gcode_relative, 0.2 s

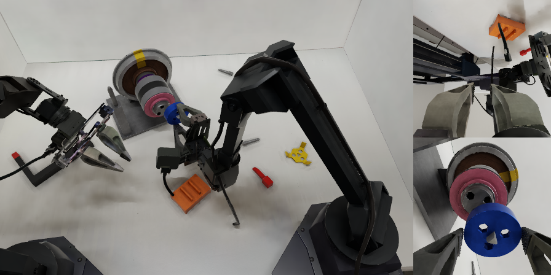R 353 3 123, 93 37 -2, 12 -25 96, 62. L 199 127 194, -48 -68 -55, 82 -57 -2, 21. Camera -119 -3 715, 56 -8 -83, -15 -99 -1

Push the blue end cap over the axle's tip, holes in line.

T1 G91 G1 X1.1 Y-1.8 Z-10.4 A-0.3 B-0.1 C-2.2 S20.6
T2 G91 G1 X1.8 Y15.0 Z-6.2 A3.0 B-6.8 C-4.0 S21.5
